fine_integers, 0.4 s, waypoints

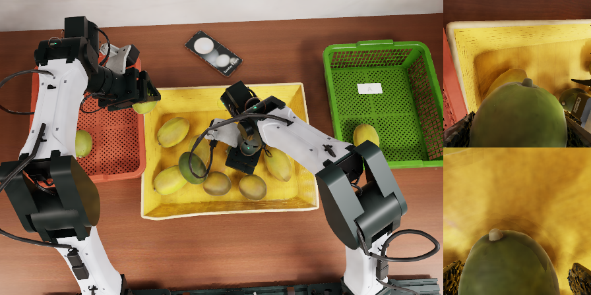R 343 -28 34, 5 15 -99, 93 -36 0, 78. L 437 188 162, 13 -50 -86, -6 -87 49, 57. Camera 41 24 898, 35 0 -94, -4 -100 -1
34285,-2849,3434,-25089,-17254,-1921,7816,43693,18836,16150,26158,-365,1929,5731

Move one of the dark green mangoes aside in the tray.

35016,-2274,7261,-25107,-17089,-1895,7918,43616,19041,16221,26047,-505,1967,5218
